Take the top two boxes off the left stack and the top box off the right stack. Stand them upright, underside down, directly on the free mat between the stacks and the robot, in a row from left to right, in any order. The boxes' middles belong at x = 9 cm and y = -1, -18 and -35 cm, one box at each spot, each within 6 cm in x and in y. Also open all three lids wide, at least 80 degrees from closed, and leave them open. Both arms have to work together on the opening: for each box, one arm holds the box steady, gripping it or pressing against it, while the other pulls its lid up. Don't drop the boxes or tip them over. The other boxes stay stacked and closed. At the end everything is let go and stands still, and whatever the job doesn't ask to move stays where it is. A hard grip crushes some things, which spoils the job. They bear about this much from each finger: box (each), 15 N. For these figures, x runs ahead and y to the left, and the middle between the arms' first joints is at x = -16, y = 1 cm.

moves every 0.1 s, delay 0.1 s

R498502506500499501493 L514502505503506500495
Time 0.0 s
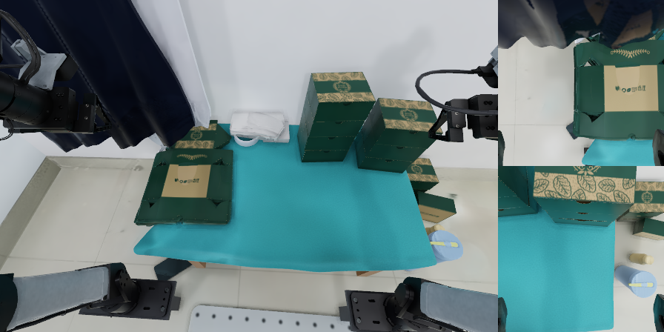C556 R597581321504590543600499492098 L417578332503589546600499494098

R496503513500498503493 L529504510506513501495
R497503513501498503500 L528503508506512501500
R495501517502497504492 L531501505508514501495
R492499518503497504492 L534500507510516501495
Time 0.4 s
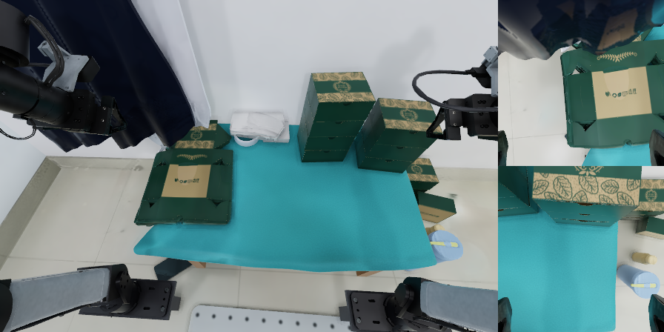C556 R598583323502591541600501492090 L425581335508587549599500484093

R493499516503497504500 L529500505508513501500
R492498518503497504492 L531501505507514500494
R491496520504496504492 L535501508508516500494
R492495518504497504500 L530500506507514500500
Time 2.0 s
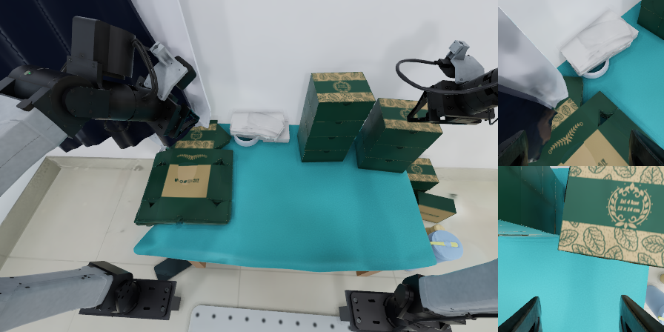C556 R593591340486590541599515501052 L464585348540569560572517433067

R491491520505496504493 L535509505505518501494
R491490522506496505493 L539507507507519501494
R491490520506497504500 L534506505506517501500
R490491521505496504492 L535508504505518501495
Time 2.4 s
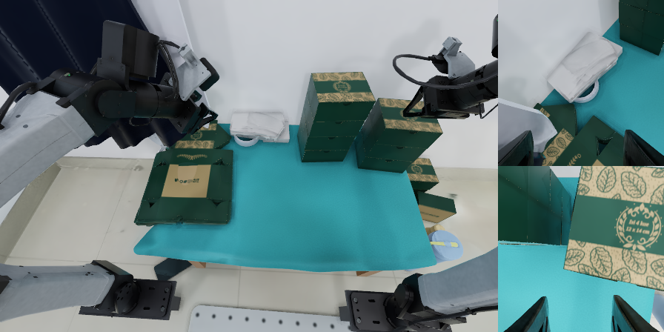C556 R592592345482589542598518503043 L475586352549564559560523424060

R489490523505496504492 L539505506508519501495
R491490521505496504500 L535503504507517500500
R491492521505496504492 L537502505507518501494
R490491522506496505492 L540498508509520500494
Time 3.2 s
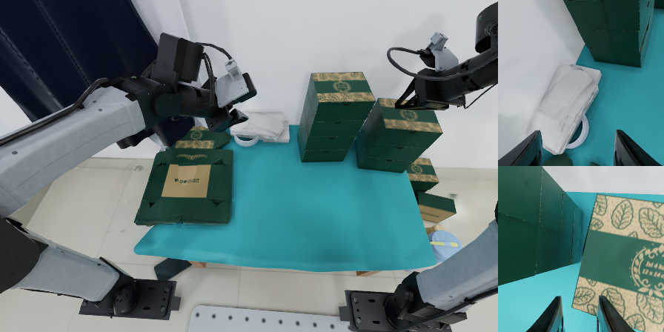C556 R590594355474587542596525508023 L497594358565560547531535412047

R490492520505496504492 L538492506510519498494
R490491522505496505492 L542491508511520498494
R490491519505496504500 L539490507510518498500
R489492519505496504494 L540493508509517498495
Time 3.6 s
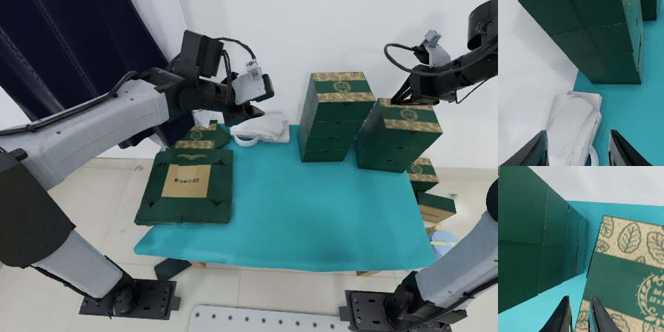C556 R589595360470585543595529510014 L508595361572557540516542411041

R489491519505496504494 L542492511510517498495
R490490520505496504500 L544492512509517497500
R491491516505497503500 L533493507507513498500
R491491513505497503493 L527493506505509497500
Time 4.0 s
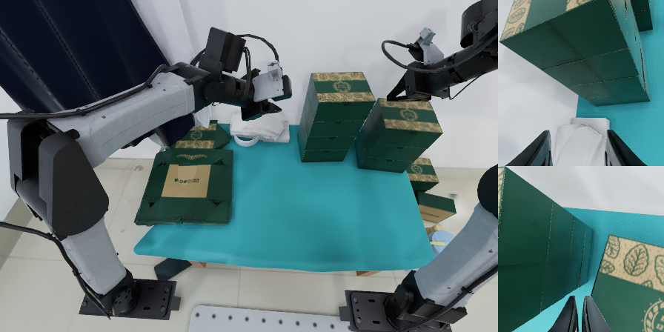C556 R587596364467584543594531512006 L519597366576555533504548412036

R491490513505497503493 L524491507504507497500
R492491514504497503500 L524492507503505497500
R492491513504497503500 L522495506502505498500
R492491511504497502500 L519496504501504498500
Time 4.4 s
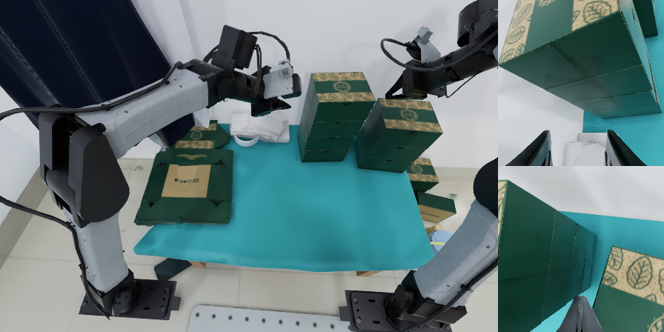C556 R587596366465583543594533514000 L525597369578554532501550413036

R492491509504497502500 L516494504502504498500
R492490508504497502500 L514494503502503498500
R493491508504497502500 L514494503502503498500
R493491509504497502500 L515495503501503498500
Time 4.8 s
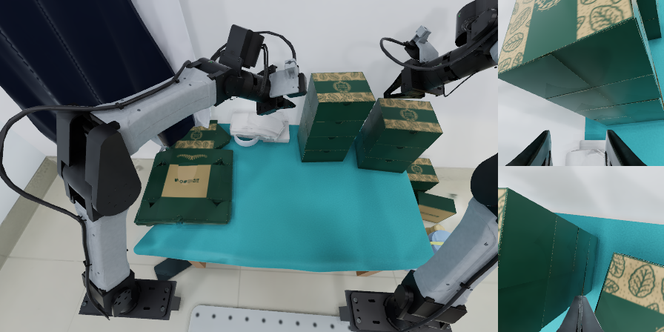C556 R586597368463583543593534514000 L528598371578554531499550414036

R493491509504497502500 L514495503501503498500
R493491508504498501500 L511495502501503498500
R494490507504498501500 L509494500501502498500
R494490506504498501500 L508493499501502498500
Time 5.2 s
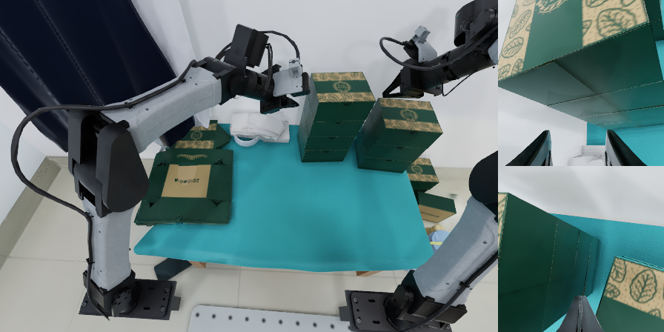C556 R586597369462582543593535515000 L530598372579554530499550414036

R494490506504498501500 L508493498501502498500
R494490506504498501500 L507493499501502498500
R495492505503498501500 L507493499501502498500
R497495504 L506494499
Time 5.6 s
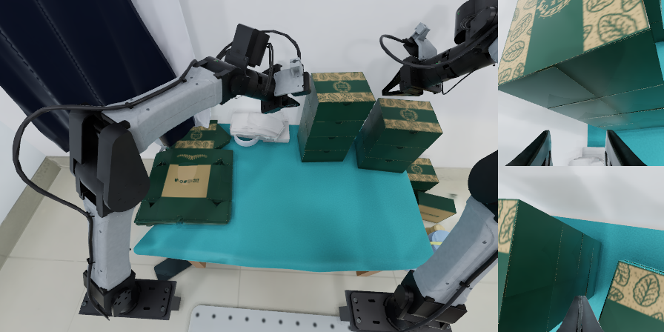C556 R585596369462581544592535516000 L531598372579553530499551414036

R499499502 L504497498
L502499498
hold
hold
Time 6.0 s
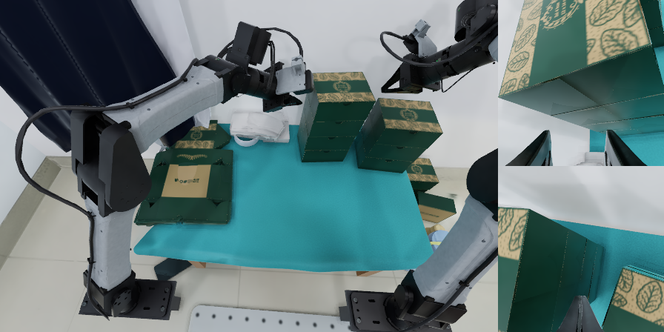C556 R585594370461580545592535517000 L532597372580552530498551414036

hold
hold
R491501499 L505501500
R483502498 L511501501500501500500
